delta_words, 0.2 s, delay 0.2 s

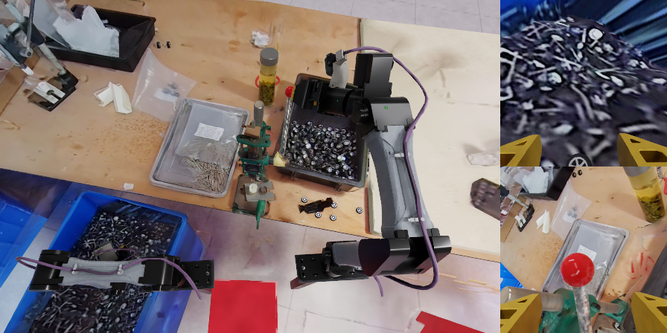R 135 515 465, -60 51 62, 78 55 30, 59. L -539 1119 193, -40 60 69, 87 1 49, 46. Camera 884, 0 89 46, 100 0 0

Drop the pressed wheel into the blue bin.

R right 0 tipaway 0 close 1 L right 7 up 21 near 6 cw 1 tipright 2 open 1
